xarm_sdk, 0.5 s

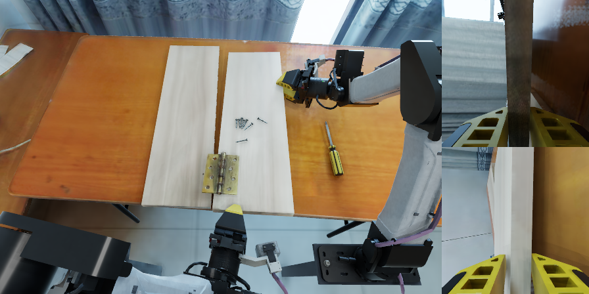R 477 -173 44, 41 84 -36, -11 -35 -93, 22. L 94 -30 87, 96 -24 -13, -14 -6 -99, 17. Camera -32 -1 620, 46 1 -89, 1 -100 0
right.set_servo_cartesian([476.6, -172.9, 43.7, -111.1, -3.1, -25.0])
right.set_gripper_position(202)
left.set_servo_cartesian([93.9, -29.9, 86.6, -97.2, -5.4, -103.1])
left.set_gripper_position(155)

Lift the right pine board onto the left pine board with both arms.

right.set_servo_cartesian([474.2, -174.0, 75.8, -101.4, -4.4, -23.8])
right.set_gripper_position(158)
left.set_servo_cartesian([92.3, -31.7, 65.3, -98.0, -2.8, -103.1])
left.set_gripper_position(0)
